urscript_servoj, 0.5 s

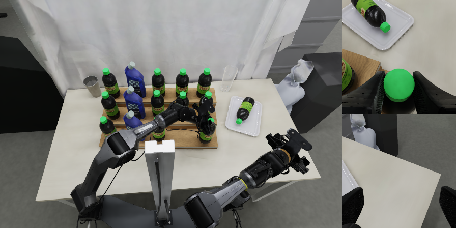R joints -64 35 -36 4 38 -4, 110 -496 299, 42 -73 -54, -87 -49 -1, 86. L joints -55 128 -115 -24 38 32, 300 -237 214, 19 -71 -68, -96 -27 0, 30. Camera -159 -22 976, 56 -4 -83, -6 -100 0
servoj([-1.1250, 0.6082, -0.6360, 0.0637, 0.6630, -0.0691]) # right
rq_move(33) # right
servoj([-0.9622, 2.2314, -2.0132, -0.4231, 0.6672, 0.5661]) # left
rq_move(178) # left

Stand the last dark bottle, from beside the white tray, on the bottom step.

rq_move(31) # right
servoj([-0.8562, 2.3403, -2.3018, -0.6896, 0.9791, 0.9734]) # left
rq_move(251) # left
